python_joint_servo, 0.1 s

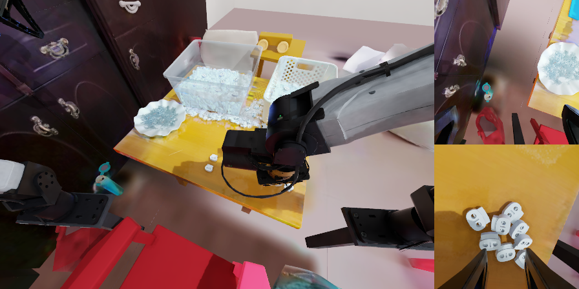R joints 78 107 66 -61 19 74, 111 -141 41, 28 -25 -93, 6 -96 27, 37. L joints 13 78 98 -84 5 12, 277 450 313, 45 1 -89, 0 -100 -1, 98. Camera -80 -1 425, 59 6 -81, 6 -100 -2
right.servo_j([1.366, 1.862, 1.160, -1.061, 0.334, 1.297])
right.gripper.move(0.037)
left.servo_j([0.227, 1.362, 1.717, -1.468, 0.092, 0.211])
left.gripper.move(0.098)

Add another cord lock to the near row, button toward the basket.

right.servo_j([1.325, 1.812, 1.063, -0.892, 0.277, 1.218])
right.gripper.move(0.038)
